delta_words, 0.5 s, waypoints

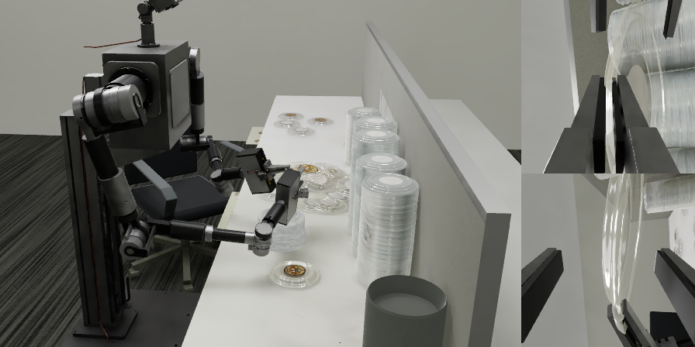R 130 661 1786, 41 -24 88, -5 96 28, 48. L 86 655 1847, 82 -27 -50, 34 94 5, 3. Camera 894, 0 34 94, 100 0 0

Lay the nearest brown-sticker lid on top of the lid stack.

R right 6 up 6 away 17 tipaway 5 tipright 2 close 1 L right 0 close 3
